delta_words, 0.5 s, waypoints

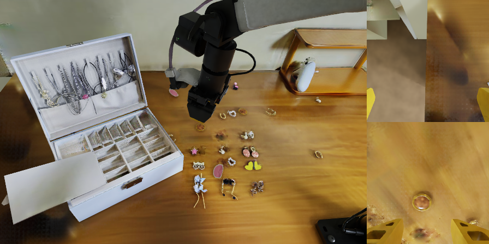R 67 400 428, -9 100 4, 43 0 90, 43. L -494 149 346, -3 89 46, 100 -1 9, 94. Camera 453, 3 71 70, 100 -4 0

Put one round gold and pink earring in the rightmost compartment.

R left 6 down 43 near 6 ccw 1 close 1 L right 0
